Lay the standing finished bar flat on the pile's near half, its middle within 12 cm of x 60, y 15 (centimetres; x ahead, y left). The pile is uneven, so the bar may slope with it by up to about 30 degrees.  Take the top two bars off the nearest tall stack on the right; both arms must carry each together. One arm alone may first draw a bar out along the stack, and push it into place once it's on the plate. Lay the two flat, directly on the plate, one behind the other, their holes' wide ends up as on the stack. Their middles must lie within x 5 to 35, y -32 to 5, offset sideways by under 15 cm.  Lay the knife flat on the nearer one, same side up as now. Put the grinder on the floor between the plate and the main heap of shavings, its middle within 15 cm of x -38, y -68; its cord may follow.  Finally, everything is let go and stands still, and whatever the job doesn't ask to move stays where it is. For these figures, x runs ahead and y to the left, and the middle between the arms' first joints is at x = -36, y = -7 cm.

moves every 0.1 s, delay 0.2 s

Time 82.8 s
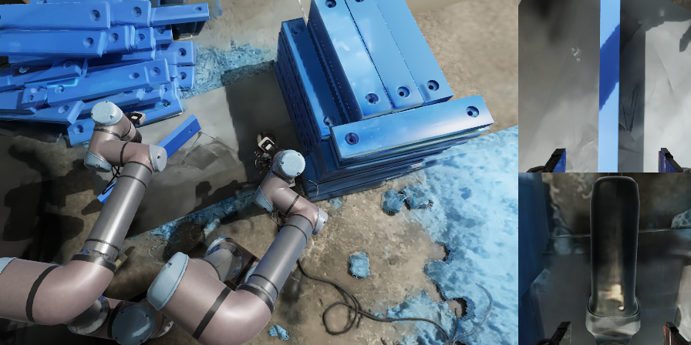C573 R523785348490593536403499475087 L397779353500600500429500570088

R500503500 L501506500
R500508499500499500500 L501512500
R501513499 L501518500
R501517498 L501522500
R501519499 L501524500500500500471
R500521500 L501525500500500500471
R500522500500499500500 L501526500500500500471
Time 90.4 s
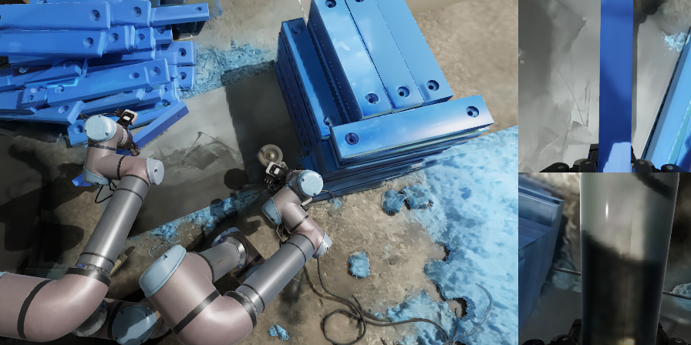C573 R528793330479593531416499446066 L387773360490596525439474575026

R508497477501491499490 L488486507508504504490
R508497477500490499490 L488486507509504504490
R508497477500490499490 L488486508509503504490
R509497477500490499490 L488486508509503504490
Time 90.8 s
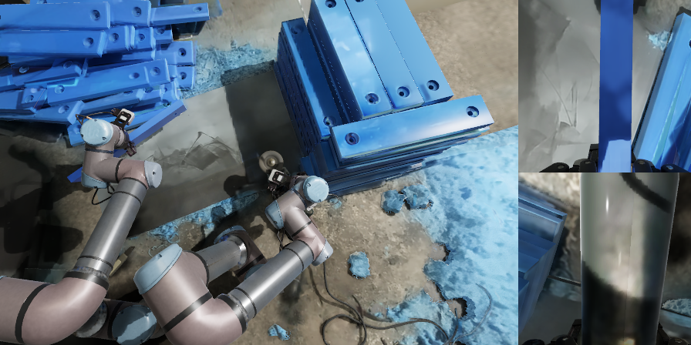C573 R530793325477593530420500439066 L384771362488594531442468575026

R509497477500491500490 L488486508508503504490
R509497478500491500490 L488486507508504504490
R509497478501491500490 L488486507508504504490
R509497477501491499490 L488486507508504504490
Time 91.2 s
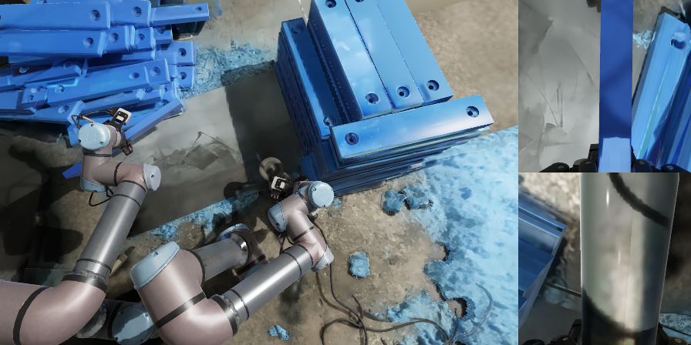C573 R532792319474593528426499433066 L382768364486591538446461574026

R510497477501491499490 L488486507509504504490
R510497477500491499490 L488486507509503503490
R509497477500491499490 L488486507509503503490
R509497477500491500490 L488486507509503503490
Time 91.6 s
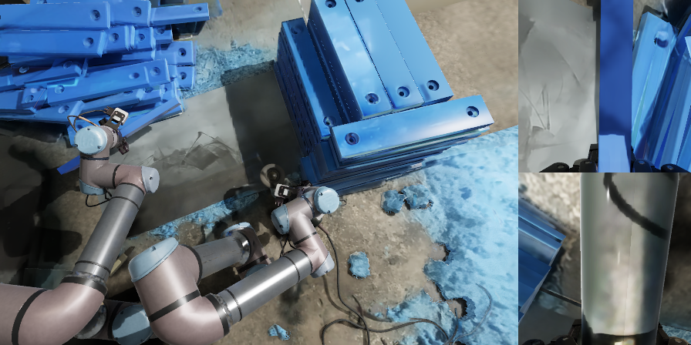C573 R534792313472592526431500428066 L379765366484588544450454573026

R508497482500493499490 L491488506507503503490
R509497482500494500490 L491489506506503503490
R510498482500495499490 L491489506506503503490
R512498481500496499490 L491488506507503503490
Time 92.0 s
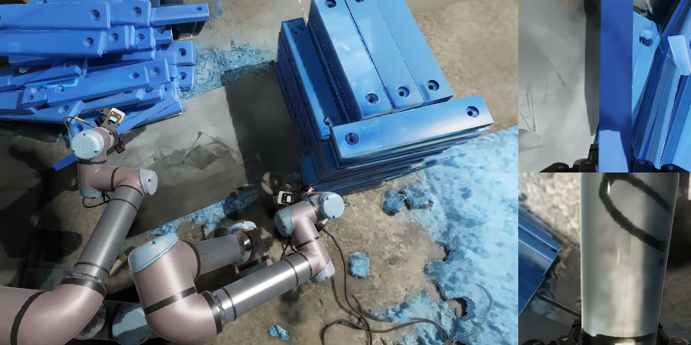C573 R535792308470592524437500423066 L376763367483585550453448571026

R513498480500496499490 L490488506507503503490
R513498479500497499490 L490488506507503503490
R514498479500497500490 L489488506508503504490
R514499479500497500490 L489487507508503504490
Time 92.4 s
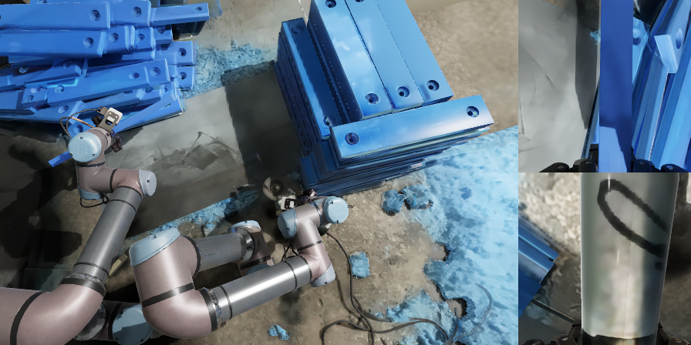C573 R538791304470593523440500420066 L374761369483582555456444570026

R513499480500497500490 L490488506507503503490
R514499481500499499490 L490489507507503503490
R516500482500501499490 L489490507507503503490
R517500482500504499490 L489491508507503503490
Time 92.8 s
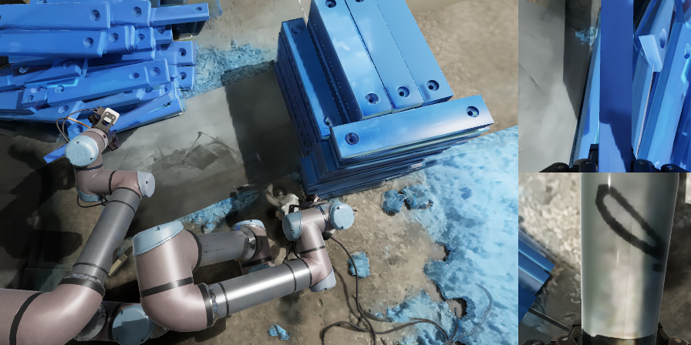C573 R541791299469592522442499419066 L371758370482578560459438567026

R518501482500505499490 L489492508508503504490
R519502482500506500490 L488492509508503504490
R518502482500506500490 L488492509508504504490
R519502482500506500490 L488492509508504504490
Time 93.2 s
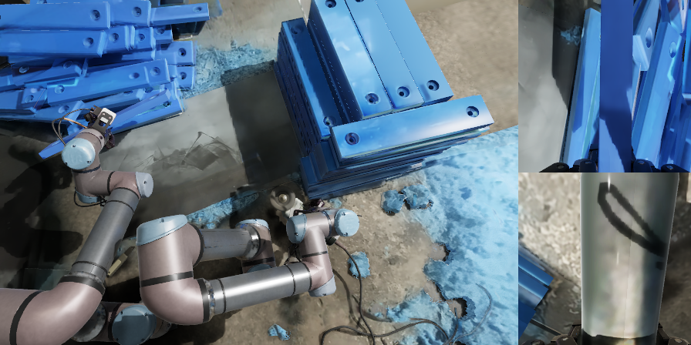C573 R544791294470593523440500420066 L369756372481573565463433564026

R516502485500505500490 L490492507507503503490
R517502485500506500490 L489493508507503503490
R517503486500508500490 L488493509507503503490
R518503486500509500490 L487494510508504503490
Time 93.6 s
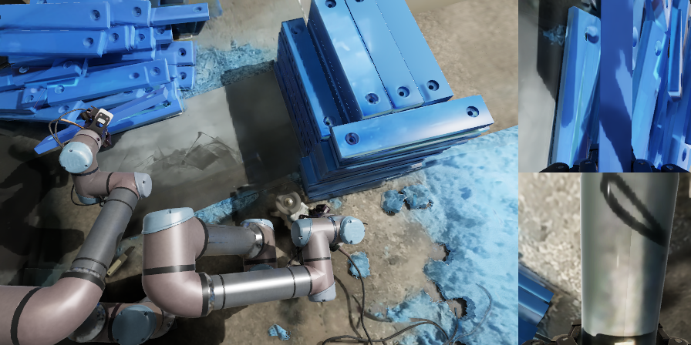C573 R549792290471592524436500423066 L366754374481568570467428561026

R519504485500510500490 L486494511508504504490
R520504485500510499490 L486493512509504504490
R521504485500510499490 L486493512509504504490
R518503487500509499490 L488494511508503504490
